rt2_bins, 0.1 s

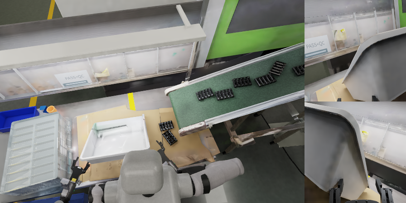R 280 -45 204, 80 58 16, 52 -80 31, 67. L 232 413 192, 94 -32 -8, -33 -93 -18, 67. Camera -98 -19 1334, 54 -4 -84, -9 -100 -1

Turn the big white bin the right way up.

0 125 128 124 129 131 128 0 126 128 124 127 130 128 0
